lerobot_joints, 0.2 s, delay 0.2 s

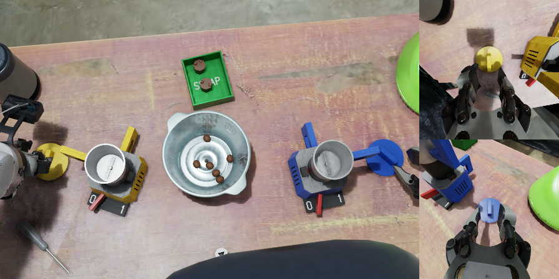R joints -14 -26 -62 -71 -18 -10 -59, 336 -389 65, 68 59 -45, 66 -76 0, 39. L joints 30 -28 -3 -88 12 8 -42, 409 359 79, 25 -8 -97, -34 -94 -1, 39. Camera 194 27 1082, 22 -2 -98, -9 -100 0
{"right_j1.pos": -13.9, "right_j2.pos": -25.9, "right_j3.pos": -62.3, "right_j4.pos": -71.5, "right_j5.pos": -17.7, "right_j6.pos": -9.8, "right_j7.pos": -58.7, "right_grip.pos": 32, "left_j1.pos": 30.0, "left_j2.pos": -27.5, "left_j3.pos": -3.1, "left_j4.pos": -88.0, "left_j5.pos": 12.4, "left_j6.pos": 7.6, "left_j7.pos": -41.8, "left_grip.pos": 32}

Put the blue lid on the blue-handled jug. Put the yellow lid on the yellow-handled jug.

{"right_j1.pos": -17.7, "right_j2.pos": -30.1, "right_j3.pos": -60.5, "right_j4.pos": -67.7, "right_j5.pos": -14.6, "right_j6.pos": -9.8, "right_j7.pos": -59.2, "right_grip.pos": 31, "left_j1.pos": 31.7, "left_j2.pos": -31.2, "left_j3.pos": -2.4, "left_j4.pos": -82.8, "left_j5.pos": 12.9, "left_j6.pos": 6.6, "left_j7.pos": -39.2, "left_grip.pos": 32}
